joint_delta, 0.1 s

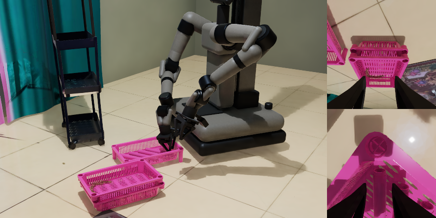R joints -24 2 -71 -76 -48 19 -77, 308 124 60, -22 5 -97, 70 70 -12, 33. L joints -18 101 -49 -135 -82 -13 -31, 343 312 214, 44 6 -89, -13 99 0, 37. Camera 938 1688 881, -33 -88 -34, -93 36 0

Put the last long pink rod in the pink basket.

R453549488391528552448502 L500500500500500500500501
